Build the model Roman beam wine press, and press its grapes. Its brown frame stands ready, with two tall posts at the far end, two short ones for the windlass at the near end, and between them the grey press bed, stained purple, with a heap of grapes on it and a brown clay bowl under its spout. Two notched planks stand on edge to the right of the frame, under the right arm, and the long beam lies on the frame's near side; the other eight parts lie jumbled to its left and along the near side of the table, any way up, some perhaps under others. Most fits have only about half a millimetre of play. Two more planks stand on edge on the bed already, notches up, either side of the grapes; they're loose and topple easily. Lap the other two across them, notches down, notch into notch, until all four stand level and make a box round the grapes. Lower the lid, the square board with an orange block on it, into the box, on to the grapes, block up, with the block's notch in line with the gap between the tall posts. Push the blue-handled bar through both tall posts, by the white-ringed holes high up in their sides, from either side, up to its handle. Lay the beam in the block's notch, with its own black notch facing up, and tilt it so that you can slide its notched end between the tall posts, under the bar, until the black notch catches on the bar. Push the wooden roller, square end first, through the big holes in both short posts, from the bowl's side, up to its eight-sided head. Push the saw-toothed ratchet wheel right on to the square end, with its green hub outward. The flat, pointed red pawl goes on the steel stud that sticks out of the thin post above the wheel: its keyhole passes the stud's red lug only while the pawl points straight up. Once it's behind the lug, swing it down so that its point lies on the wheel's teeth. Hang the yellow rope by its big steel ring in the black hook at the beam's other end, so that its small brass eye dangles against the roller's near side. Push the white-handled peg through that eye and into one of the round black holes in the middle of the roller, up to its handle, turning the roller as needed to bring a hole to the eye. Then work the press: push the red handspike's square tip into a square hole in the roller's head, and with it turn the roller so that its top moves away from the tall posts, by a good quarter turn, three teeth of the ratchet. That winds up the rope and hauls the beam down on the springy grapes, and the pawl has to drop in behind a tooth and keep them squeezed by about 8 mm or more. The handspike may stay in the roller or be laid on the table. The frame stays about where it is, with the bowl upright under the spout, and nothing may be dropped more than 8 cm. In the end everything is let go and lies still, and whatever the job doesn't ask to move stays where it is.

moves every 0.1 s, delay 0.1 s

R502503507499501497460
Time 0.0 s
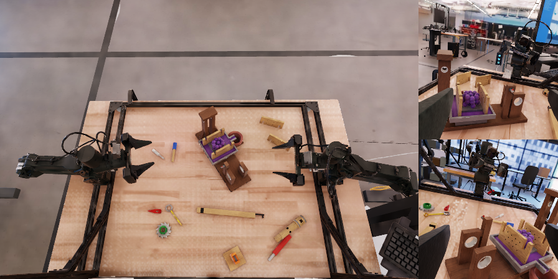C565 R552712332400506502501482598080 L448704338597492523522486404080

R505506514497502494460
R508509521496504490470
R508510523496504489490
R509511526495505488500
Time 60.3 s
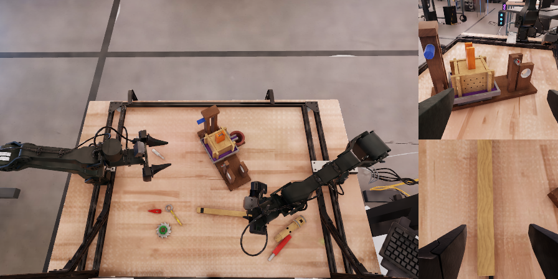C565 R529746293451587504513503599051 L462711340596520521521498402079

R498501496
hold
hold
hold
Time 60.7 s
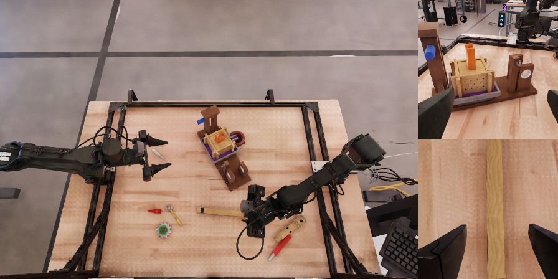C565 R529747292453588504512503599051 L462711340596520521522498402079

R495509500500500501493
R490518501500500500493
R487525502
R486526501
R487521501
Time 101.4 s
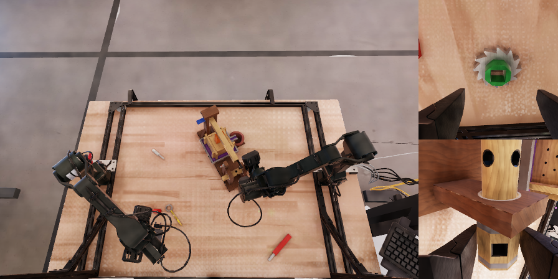C565 R536743339475571566470430565032 L431747273477597503490501400058

L495521500
R498500499 L494523500
L495519500
L497514500
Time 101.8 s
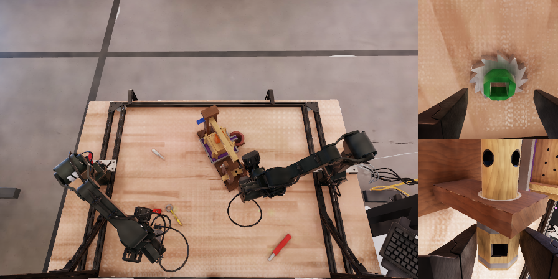C565 R536743339475571566470430565032 L429755273477597503489500401055

L497510500
R499500498 L498508501
L499504500
hold
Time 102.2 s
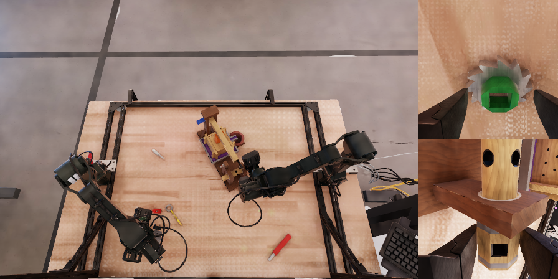C565 R536743339475571566470430565032 L428758273477597503489500401055

L500501500500500500462
L500501500500500500462
L500500500500500500475
L500500500500500501488
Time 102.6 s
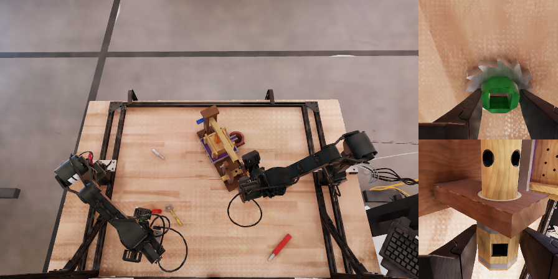C565 R536743339475571566470430565032 L428758273477597503489500401030

R498499499 L500500500500500501488
R498499498 L500500500500500500488
R499500498 L500500500
R498500499
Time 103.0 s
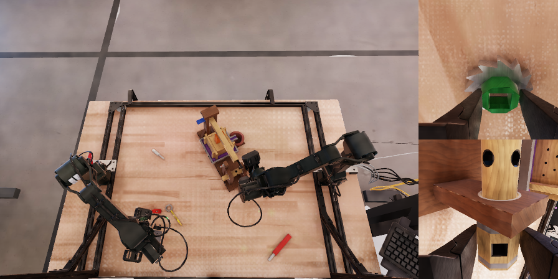C565 R536743339475571565470430565032 L428758273476597502489500401030

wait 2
R498499499 L500492500
L499484500
L500480500
R498500499 L500481500
L500489500
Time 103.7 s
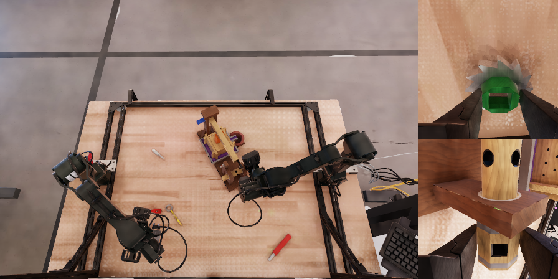C565 R536743339475572565470430565032 L428752273476597502489500401030

L501496500
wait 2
R499500498
hold
R498499499
hold
L509499505501498494490
R499500498 L519498511502496488490
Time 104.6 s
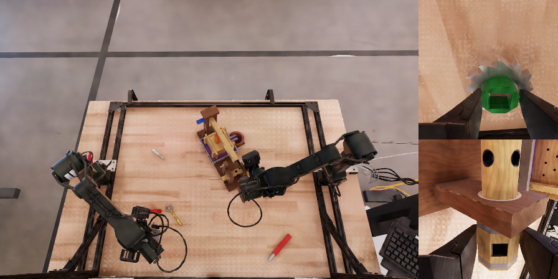C565 R536743339475571565470430565032 L429751274478598503489500401030

R498500499 L532498520504494480490
L541497526505492475490
L547496530505491472490
L549495531505490470490
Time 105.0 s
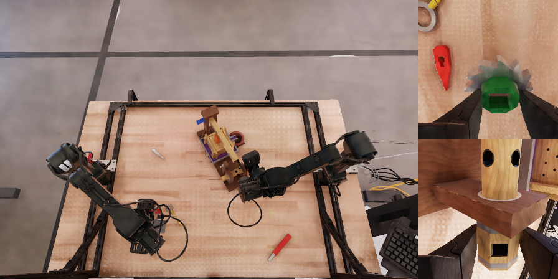C565 R536743339475571565470430565032 L444750283510599508501508400030

L548494531505490470490
L547494531505490470490
L549494531505491470490
R499500498 L550493532506490469490
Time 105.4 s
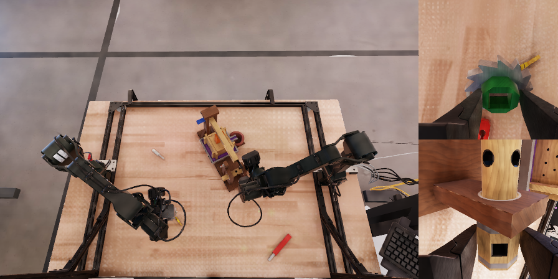C565 R536743339475571565470430565032 L464748296548586519518511402030

L549493531505490469490
L546494530505490470490
L542494527505492473490
L538494526504492476490
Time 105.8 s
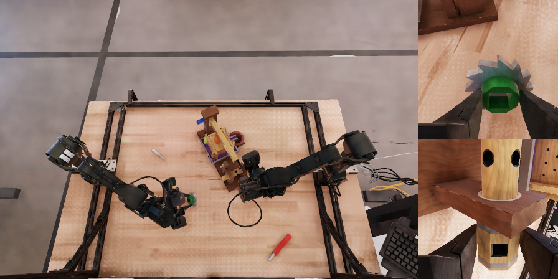C565 R536743339475571565470430565032 L484745308575558532534507406030

L535495524504493478490
R498499499 L533495523504493478490
L531496520503494481490
L528497519503495484490
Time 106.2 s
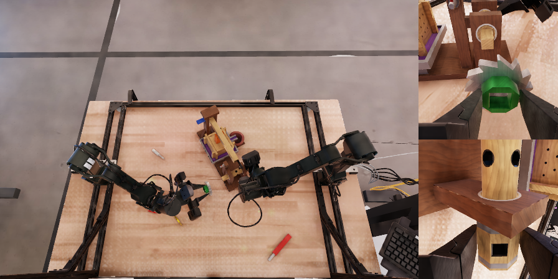C565 R536743339475571565470430565032 L498742317586531541543501410030

L524497515502497491490
R498500499 L519499511501499497490
L511500506
L503501502
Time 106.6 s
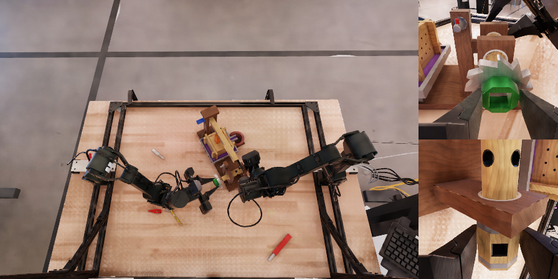C565 R536743339475571565470430565032 L505742321587524544545498411030

hold
hold
hold
R498499499
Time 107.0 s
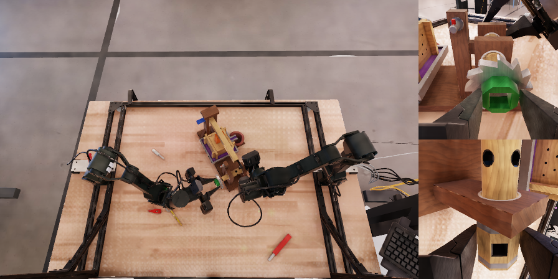C565 R536743339475571565470430565032 L505742321587524544545498411030

R499500498
hold
L501500502
L503499503
R498499498 L503498503
R499500498 L503499502499499499490
L503500502
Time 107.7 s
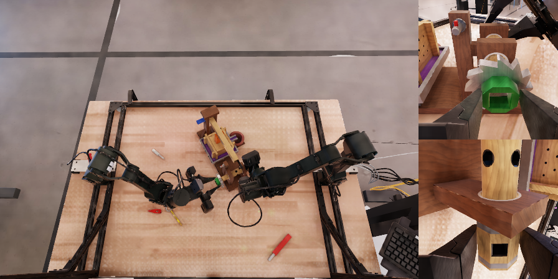C565 R536743339475571565470430565032 L506742322587524544546498411030

L504499503
R498499499 L504499502
L504500502
R498500499 L504500502
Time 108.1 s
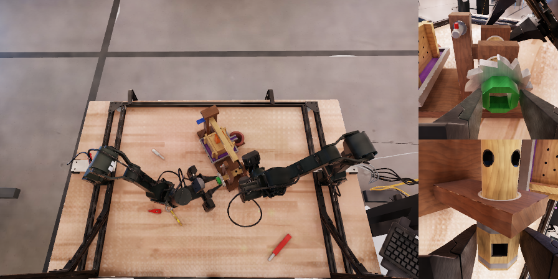C565 R536743339475571565470430565032 L507742323586524544546497411030

L504499502
L504500502
R499499498 L503500502
L503500502
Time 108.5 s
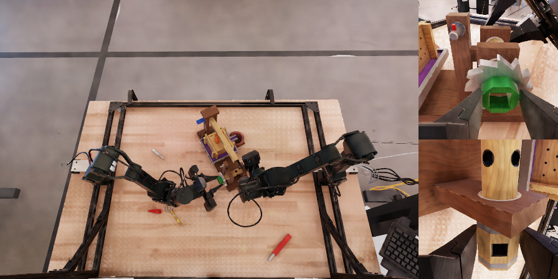C565 R536743339475571565470430565032 L509742324586524544546497411030

L504500502
L504499502
L505499502
R498500499 L505499502
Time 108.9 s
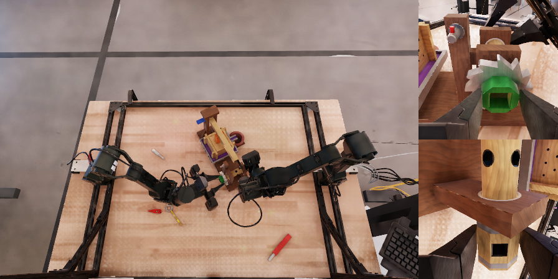C565 R536743339475571565470430565032 L510742324586524544546497411030

R498500499 L505499503
R498499498 L504499502
L504500502
R498500499 L504500502
